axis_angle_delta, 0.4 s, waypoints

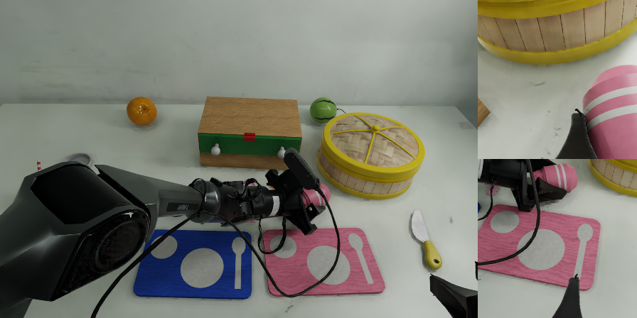R 184 -251 169, 80 21 -57, 25 -97 -1, 60. L 432 -138 27, 47 -73 -50, -88 -45 -17, 54. Camera 12 19 520, 74 -1 -67, -1 -100 1

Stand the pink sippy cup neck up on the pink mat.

right position: 0.0 0.0 0.0
left position: -1.5 1.1 4.1; rotation: 0.77 -0.60 -0.22 22.3; gripper: 1.3
